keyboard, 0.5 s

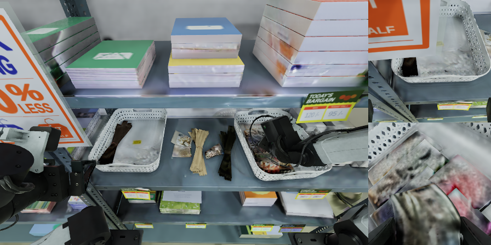R 332 481 416, 30 61 73, 79 27 -55, 54. L -266 314 214, 4 55 83, 100 -1 -4, 97. Camera 550, -1 67 75, 100 2 0

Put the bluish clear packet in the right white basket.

R> d8 f12 s1 k2 x7
